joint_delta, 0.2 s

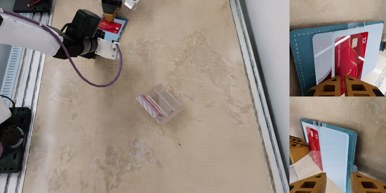R joints 48 102 46 8 -16 75, 243 38 39, 23 66 -72, -27 -67 -69, 25. L joints -7 112 60 -48 43 13, 271 158 22, -20 -66 -72, -21 -69 69, 0. Camera 382 -537 753, 2 44 -90, 100 -3 1

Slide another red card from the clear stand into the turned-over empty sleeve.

R497489494489506496501 L498485517467486501500
